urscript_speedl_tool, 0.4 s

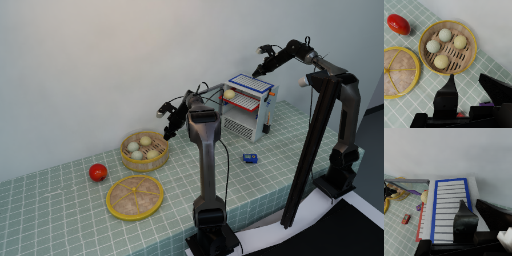R 310 537 1212, -57 71 42, 68 11 73, 31. L -99 703 958, -45 87 20, 39 -1 92, 62. Camera 841, 0 58 82, 100 0 0

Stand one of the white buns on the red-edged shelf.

speedl(in_tool([0.000, 0.000, 0.000, 0.00, 0.00, 0.00]), a=5) # right
rq_move(173) # right
speedl(in_tool([0.050, -0.056, 0.068, 0.25, 0.11, -0.37]), a=5) # left
rq_move(92) # left
